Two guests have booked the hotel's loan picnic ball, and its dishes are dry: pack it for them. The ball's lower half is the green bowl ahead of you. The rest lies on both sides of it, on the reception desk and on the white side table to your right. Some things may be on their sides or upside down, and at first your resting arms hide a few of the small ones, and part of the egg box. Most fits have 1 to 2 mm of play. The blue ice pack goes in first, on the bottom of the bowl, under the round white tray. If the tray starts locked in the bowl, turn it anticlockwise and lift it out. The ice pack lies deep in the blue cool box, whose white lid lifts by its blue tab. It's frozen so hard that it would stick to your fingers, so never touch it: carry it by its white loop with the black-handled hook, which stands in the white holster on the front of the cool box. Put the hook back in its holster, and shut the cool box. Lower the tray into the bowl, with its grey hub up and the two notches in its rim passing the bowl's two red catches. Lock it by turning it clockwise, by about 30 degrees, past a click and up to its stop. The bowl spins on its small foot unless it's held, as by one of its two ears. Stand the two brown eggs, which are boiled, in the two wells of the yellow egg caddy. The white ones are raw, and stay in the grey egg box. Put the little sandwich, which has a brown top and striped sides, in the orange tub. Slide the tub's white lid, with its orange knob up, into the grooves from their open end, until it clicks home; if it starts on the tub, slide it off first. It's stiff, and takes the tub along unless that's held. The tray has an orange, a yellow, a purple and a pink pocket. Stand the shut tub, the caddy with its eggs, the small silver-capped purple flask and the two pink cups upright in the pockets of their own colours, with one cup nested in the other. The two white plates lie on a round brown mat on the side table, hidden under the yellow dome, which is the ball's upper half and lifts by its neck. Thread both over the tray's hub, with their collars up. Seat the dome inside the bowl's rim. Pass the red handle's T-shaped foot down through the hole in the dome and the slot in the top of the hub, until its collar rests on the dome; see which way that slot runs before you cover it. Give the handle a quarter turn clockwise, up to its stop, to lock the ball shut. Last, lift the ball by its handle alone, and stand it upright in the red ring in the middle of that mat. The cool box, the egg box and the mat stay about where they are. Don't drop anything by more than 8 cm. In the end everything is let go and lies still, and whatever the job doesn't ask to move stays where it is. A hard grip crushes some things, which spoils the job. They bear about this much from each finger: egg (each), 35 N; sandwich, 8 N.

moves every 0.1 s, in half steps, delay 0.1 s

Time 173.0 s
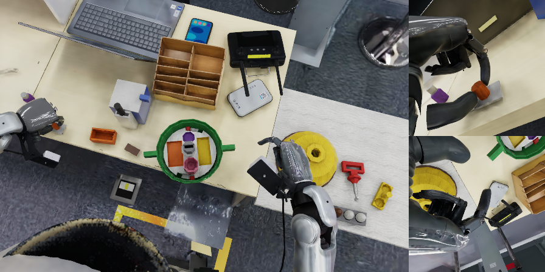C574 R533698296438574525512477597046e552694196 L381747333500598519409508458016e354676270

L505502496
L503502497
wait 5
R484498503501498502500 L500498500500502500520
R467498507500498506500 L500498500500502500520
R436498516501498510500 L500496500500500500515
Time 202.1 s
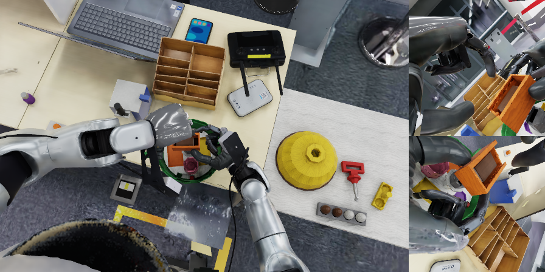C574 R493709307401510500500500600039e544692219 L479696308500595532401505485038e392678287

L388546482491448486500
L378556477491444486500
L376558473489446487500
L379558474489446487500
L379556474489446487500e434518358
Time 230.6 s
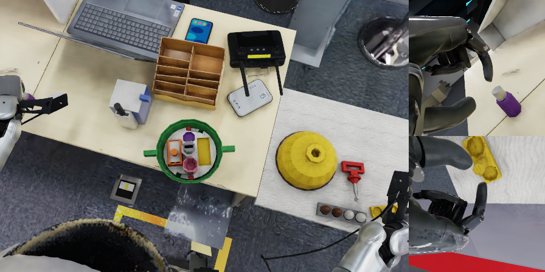C574 R633736263498597526600500509026e558692205 L359733351465593512501513401032e363687260

R501476491e480504505
R501494496e483504512
R495502504
hold
hold
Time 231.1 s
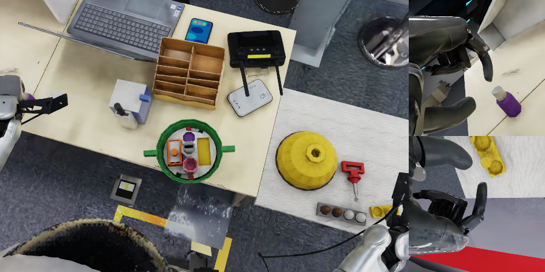C574 R633732262498597526600500509026e556693204 L359733351465593512501513401032e362686260

hold
L497500499500514500500
L493500498500526500500
L483502493501528502500
L480504492499528503500
L487506492499516503500
L490504495
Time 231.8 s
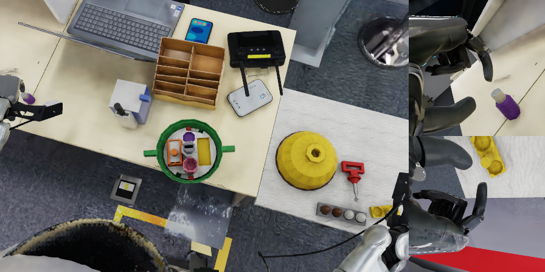C574 R633732262498597526600500509026e556693204 L358733351470593520481514403031e357683259

L499504496e492494501
L499504496e492494503
L496500499
hold
hold
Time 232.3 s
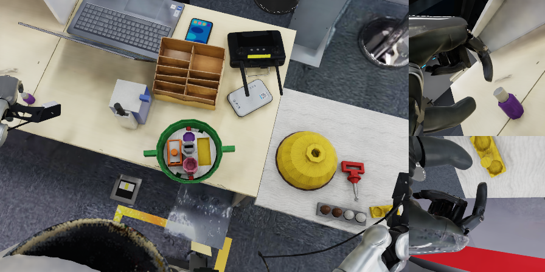C574 R633732262498597526600500509026e556693204 L357733351469593520480514403031e356682259

hold
hold
hold
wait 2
L499510515
L498522530
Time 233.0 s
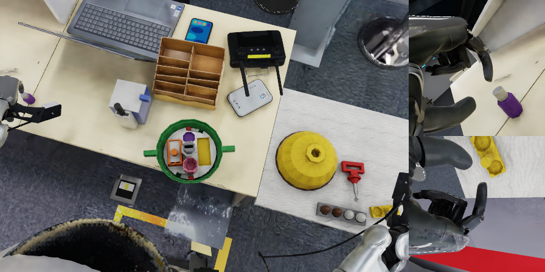C574 R633732262498597526600500509026e556693204 L357734351469593520480514403031e356682260

L502524535499502498500
L503524533
L499524522
L500524513
L503516508
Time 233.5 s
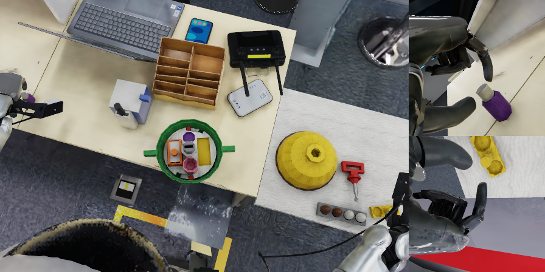C574 R633732262498597526600500509026e556693204 L355740357469593520479513403031e362682269

L506504504
L505500502e495494504
L504500501
L495494504
L499496503
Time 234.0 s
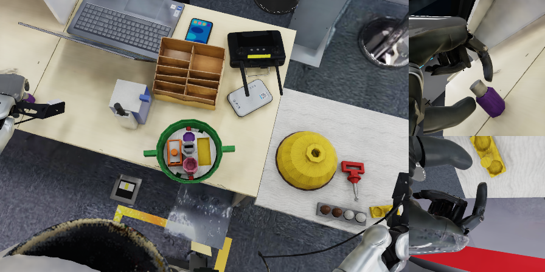C574 R633732262498597526600500509026e556693204 L355742357469593520479513403031e363682271

hold
hold
hold
hold
hold
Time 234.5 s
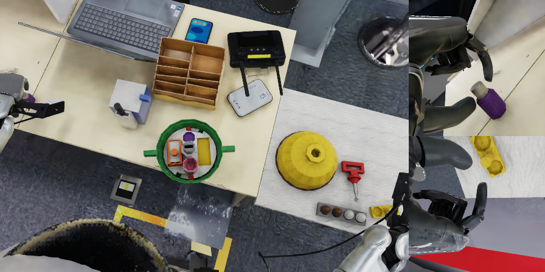C574 R633732262498597526600500509026e556693204 L356742357470593520479513403031e363682271

L498500501501500502471
L498500501501500502471
L498500501500500500488
L498500501500500500487
L500500500500500500487
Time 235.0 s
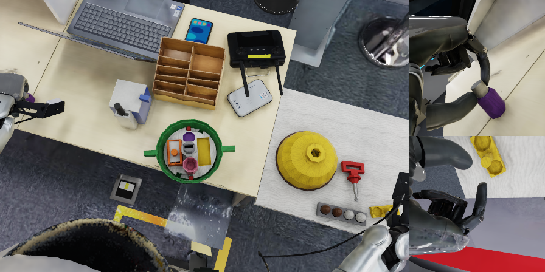C574 R633732262498597526600500509026e556693204 L356742358469593520479513403017e362681270

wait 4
R487500500497490497511 L500484500
R475502500494478494511 L500468500
R454508495486462490507 L504464494500502500490
R442508492483450487500e475506452 L511470488500506500490
R437510490480444486500e477502446 L529476479500512500490
